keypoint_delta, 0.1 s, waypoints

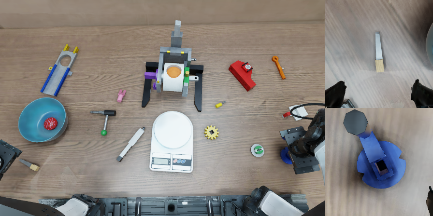R 431 727 111, 24 97 5, 17 1 -99, 90. L -481 659 69, -23 97 12, 47 0 88, 63. Camera 792, -1 94 35, 100 1 0

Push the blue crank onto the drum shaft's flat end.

R499502496507500501506496492 L499499501503500503499500495
